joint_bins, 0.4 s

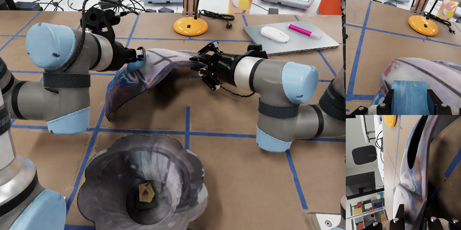R joints 99 -45 134 -246 -57 84, 507 -14 86, 67 66 -34, -33 -15 -93, 22. L joints -92 -117 -146 46 74 -11, 507 157 96, 77 -27 -57, -12 -95 30, 44. Camera -68 11 481, 68 5 -73, 6 -100 -1

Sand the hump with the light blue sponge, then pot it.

128 128 128 128 128 128 1 130 128 127 129 127 129 13
